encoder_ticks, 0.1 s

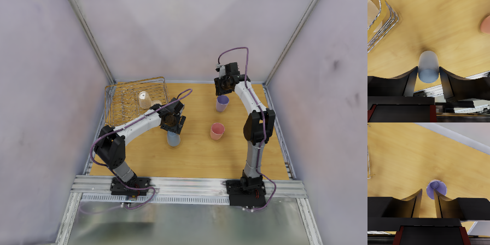R joints 11 122 116 -46 -7 -6, 517 -183 165, 57 24 -79, 35 -93 -3, 33. L joints -39 94 75 -49 -5 -19, 274 85 120, 34 -17 -93, -35 -94 5, 61. Camera -170 16 945, 52 1 -86, 3 -100 0
2177,3431,3366,1521,1963,1981,33,1599,3115,2896,1496,1992,1835,61

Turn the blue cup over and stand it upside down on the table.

2187,3444,3341,1515,1990,1959,34,1595,3134,2915,1482,1963,1818,20
